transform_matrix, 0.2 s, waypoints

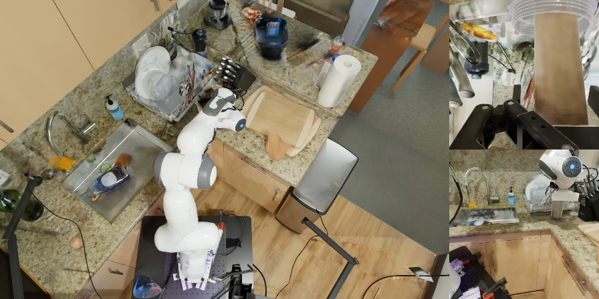R 743 -48 395, 79 51 -35, -55 83 -2, 75. Camera -203 -154 1617, 45 0 -89, 0 -100 0
matrix: -0.283 -0.550 0.786 0.743 -0.207 0.835 0.510 -0.048 -0.937 -0.019 -0.350 0.395; gripper: 0.075

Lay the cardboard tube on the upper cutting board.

matrix: -0.284 -0.550 0.785 0.740 -0.207 0.835 0.510 -0.047 -0.936 -0.018 -0.351 0.394; gripper: 0.047
